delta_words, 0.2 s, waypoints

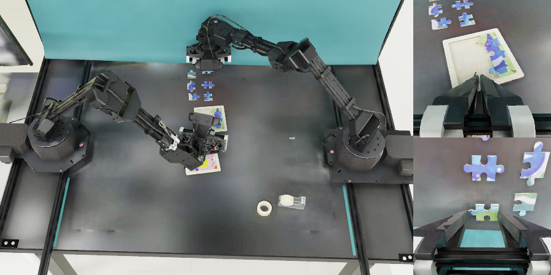R 10 1228 1114, -1 100 1, -100 -1 -2, 37. L 8 1233 862, 18 45 88, 98 0 -21, 0. Camera 1254, 0 83 56, 100 0 0

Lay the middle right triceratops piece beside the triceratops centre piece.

R right 2 down 13 near 6 tipnear 1 ccw 1 tipright 2 close 37 L left 1 up 6 near 5 cw 1 tipright 1
